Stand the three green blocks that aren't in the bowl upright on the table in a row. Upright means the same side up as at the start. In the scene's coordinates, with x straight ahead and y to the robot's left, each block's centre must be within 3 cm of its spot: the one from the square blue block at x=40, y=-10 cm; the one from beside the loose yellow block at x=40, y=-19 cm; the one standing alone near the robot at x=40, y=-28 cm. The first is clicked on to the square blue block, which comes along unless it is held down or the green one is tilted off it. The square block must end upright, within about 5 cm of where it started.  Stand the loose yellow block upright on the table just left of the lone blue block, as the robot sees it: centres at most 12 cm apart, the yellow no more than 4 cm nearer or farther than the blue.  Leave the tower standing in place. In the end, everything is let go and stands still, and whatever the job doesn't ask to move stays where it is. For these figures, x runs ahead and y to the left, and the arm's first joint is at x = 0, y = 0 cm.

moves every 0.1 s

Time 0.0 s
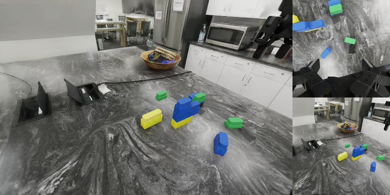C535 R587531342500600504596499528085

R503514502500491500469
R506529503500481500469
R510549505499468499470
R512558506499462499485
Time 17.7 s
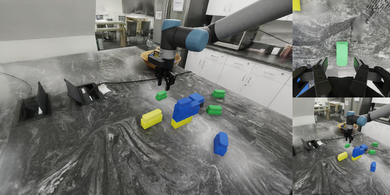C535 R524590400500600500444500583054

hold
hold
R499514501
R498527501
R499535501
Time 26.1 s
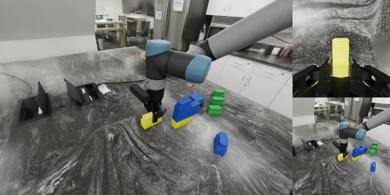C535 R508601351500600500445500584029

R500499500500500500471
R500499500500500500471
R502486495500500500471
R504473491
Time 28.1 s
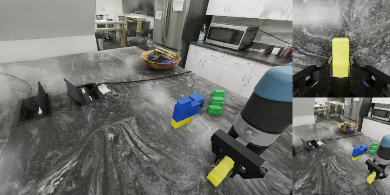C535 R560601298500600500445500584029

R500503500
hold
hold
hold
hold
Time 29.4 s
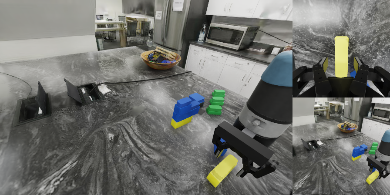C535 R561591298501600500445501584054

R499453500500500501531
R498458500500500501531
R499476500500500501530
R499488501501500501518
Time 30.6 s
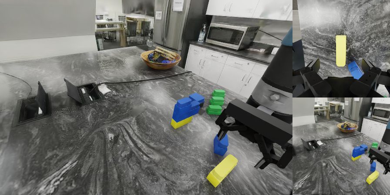C535 R560579298500600500445501584085

hold
hold
hold
hold
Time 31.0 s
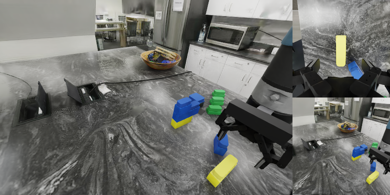C535 R560579298500600500445501584085

hold
hold
hold
hold
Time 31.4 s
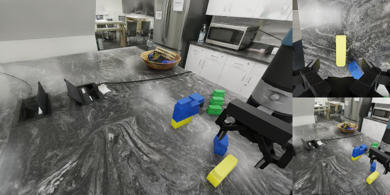C535 R560579298500600500445501584085

done
